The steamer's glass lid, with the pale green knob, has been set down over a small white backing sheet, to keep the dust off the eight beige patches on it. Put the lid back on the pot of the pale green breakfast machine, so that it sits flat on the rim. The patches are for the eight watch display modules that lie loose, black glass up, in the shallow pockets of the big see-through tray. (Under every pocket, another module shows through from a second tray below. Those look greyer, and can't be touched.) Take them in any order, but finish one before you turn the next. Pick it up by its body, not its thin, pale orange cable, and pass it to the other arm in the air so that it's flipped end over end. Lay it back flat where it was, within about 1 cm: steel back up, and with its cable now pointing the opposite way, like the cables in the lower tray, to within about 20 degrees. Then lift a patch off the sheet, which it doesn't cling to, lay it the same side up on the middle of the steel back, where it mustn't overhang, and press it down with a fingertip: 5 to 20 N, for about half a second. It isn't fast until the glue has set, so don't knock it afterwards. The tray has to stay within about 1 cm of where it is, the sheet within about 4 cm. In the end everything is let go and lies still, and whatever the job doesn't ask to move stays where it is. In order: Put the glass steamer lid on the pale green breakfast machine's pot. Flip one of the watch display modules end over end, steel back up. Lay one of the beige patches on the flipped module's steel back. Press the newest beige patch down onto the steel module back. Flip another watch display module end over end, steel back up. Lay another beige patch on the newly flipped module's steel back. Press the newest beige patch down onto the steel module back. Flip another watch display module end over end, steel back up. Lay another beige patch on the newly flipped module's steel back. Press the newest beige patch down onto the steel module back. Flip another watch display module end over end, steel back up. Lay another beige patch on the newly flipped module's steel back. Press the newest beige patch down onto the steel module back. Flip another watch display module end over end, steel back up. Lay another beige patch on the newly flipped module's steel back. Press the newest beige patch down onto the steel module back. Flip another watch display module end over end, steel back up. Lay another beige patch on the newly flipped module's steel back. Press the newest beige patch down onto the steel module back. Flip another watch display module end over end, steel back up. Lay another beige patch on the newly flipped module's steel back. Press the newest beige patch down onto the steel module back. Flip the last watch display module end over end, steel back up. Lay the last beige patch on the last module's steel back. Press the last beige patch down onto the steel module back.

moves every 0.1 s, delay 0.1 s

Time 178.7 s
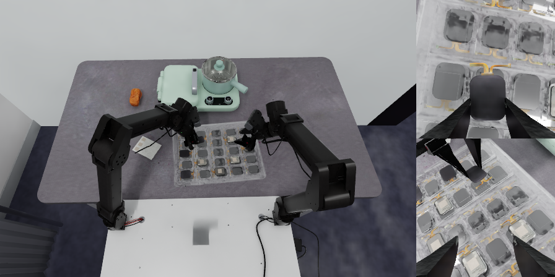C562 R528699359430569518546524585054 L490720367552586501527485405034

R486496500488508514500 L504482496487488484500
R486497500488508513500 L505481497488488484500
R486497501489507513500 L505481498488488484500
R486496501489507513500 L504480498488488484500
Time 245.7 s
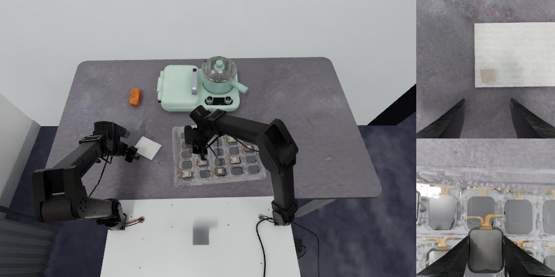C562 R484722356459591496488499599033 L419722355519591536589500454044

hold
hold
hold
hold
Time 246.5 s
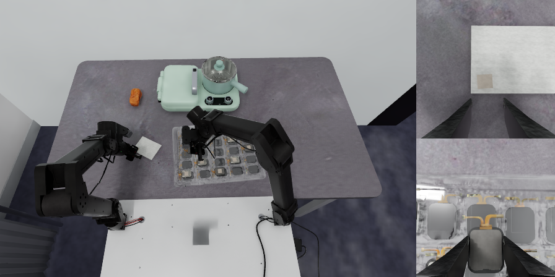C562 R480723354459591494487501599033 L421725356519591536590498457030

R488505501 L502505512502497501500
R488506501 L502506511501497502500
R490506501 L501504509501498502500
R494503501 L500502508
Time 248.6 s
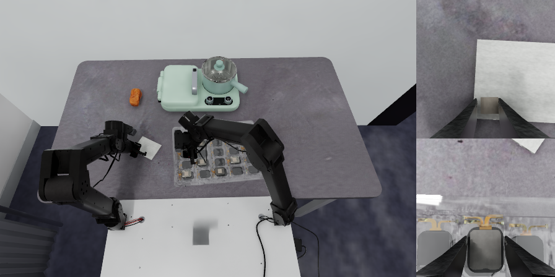C562 R474728355458590496488499599043 L422729361516591539592501461016

R502501499 L500501498499500500494
R502501499 L500501498499500500494
R502501499 L500501498499500500494
R501497499 L500497499499500500504
R500494498 L501494499
R506482499500505502500 L504482499500506500500
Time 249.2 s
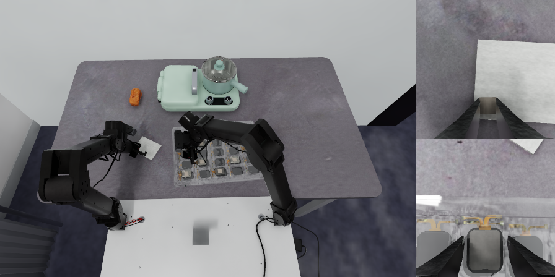C562 R474728354458591495488500599043 L422729360516592537592500461016

R510471501501511505500 L507470501501513499500
R516473505502510506500 L518474502502518499500
R521483507502507505500 L527486498501520499500
R526490505501505504500 L532494495501520498500
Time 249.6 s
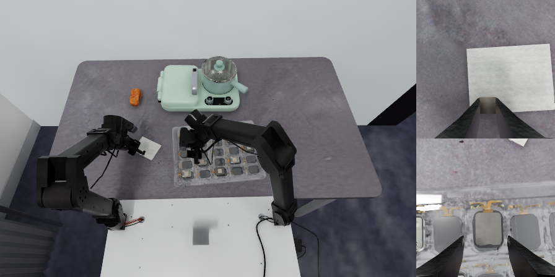C562 R482722354456590499499500600043 L427722359521592533583501445016

R525488504502503505500 L533494498502519498500
R523486505503502505500 L533494499502519498500
R523487505502502505500 L533494499502519498500
R523488504502502505500 L533494498502518498500
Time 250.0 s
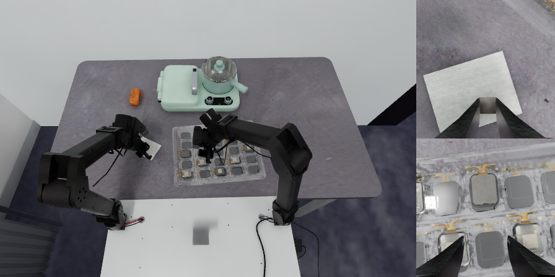C562 R492720354455589501503500600043 L437722358528592528570500429016

R524488504502502505500 L533494498501518498500
R524488504502502505500 L533494498501519498500
R524488504502502505500 L533494498501519498500
R524488503502502504500 L533494497501519497500
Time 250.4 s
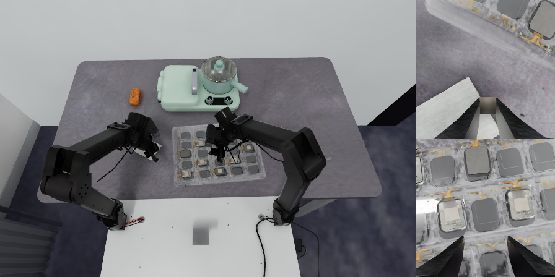C562 R505718355452588504508500600043 L450721356533592519550500413016

R525488503502502504500 L533494497501518497500
R525489503502502504500 L533494496501518497500
R526489502502502504500 L534495496501519497500
R526489502502501504500 L534495496501519498500
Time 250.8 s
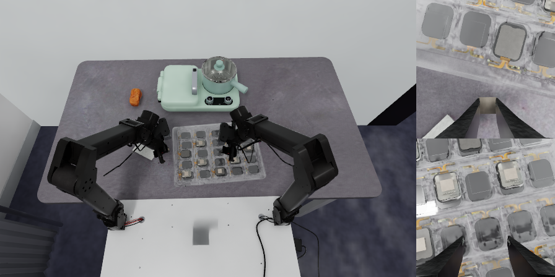C562 R515716356451587506513500599043 L460721355537592512532500405016

R525488502502501504500 L533494496501519498500
R525489502502501504500 L522495498500512497500
R526489502502502504500 L510496499500505497500
R526489502502502504500 L504496500
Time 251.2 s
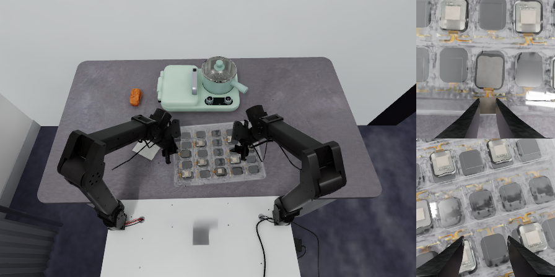C562 R528714356449586509517500599043 L468721354539592505514500401016

R526489502502501503500 L504495501
R526489501502501503500 L504496501
R526489501502501504500 L504496501
R526488502503502504500 L504496501
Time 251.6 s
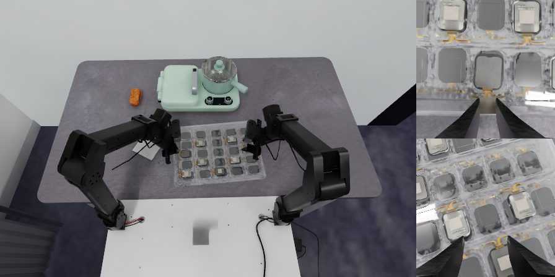C562 R539712357448585511521501598043 L469721354540592505513499401016

R526488502503502504500 L503496501
R526487503503501503500 L502498501
R526488503503501503500
R526488503503501503500
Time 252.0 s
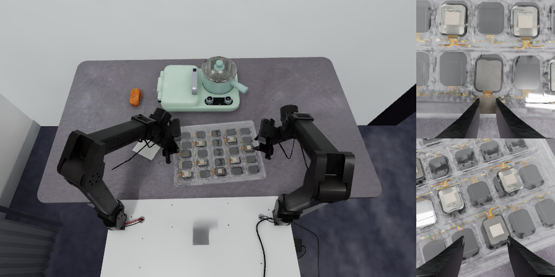C562 R551710357447584514525500597043 L469720354541591505513499401016

R526489503502501503500
R526489503503502503500
R527489503503502504500
R527488503503502504500
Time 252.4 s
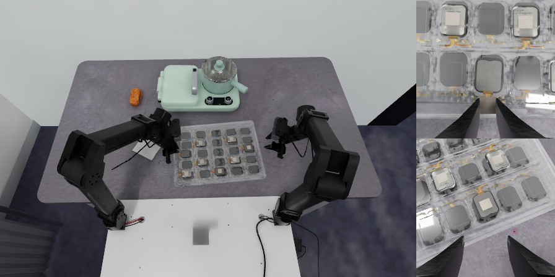C562 R562708357446583516530501596043 L469720354541591505513500401016

R527488503503501503500
R526489502502501503500
R527489502502502503500
R525490502502502503500
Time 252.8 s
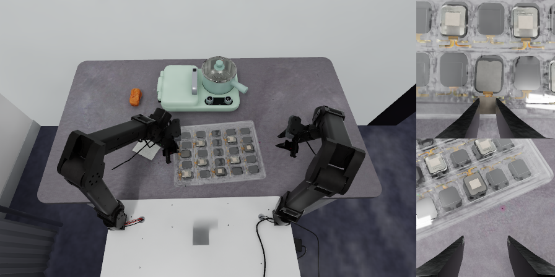C562 R572706358445582518532501595043 L469720354541591505513500401016

R520490502503502502500
R516491502503501502500
R508492502502500502500
R507493502
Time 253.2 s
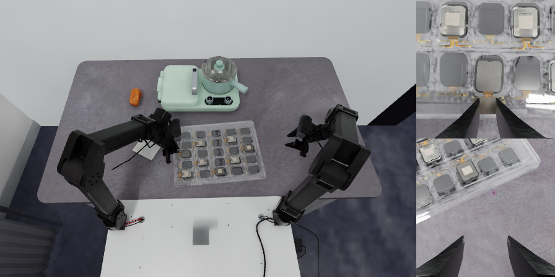C562 R580704358444581520535501594043 L469720354541591505513500401016

R507493502502501502500
R508493503503502502500
R507493503502501502500
R507493503
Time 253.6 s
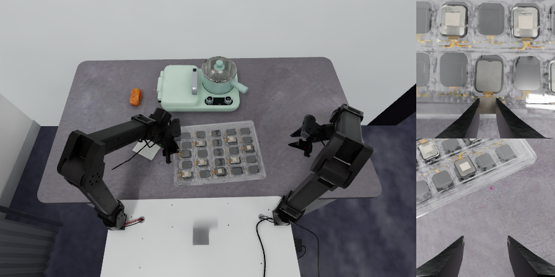C562 R583703358444580520536501593043 L469720354541591505513500401016

R506493502
R506493502502501501500
R504494502
R502495502
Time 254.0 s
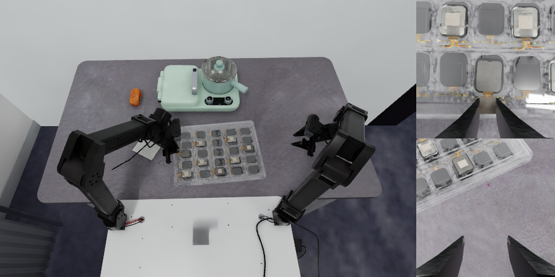C562 R586703358444580521536502593043 L469720354541591505513500401016

R500495502
R499495503
R500495503
R500495503
R499496502
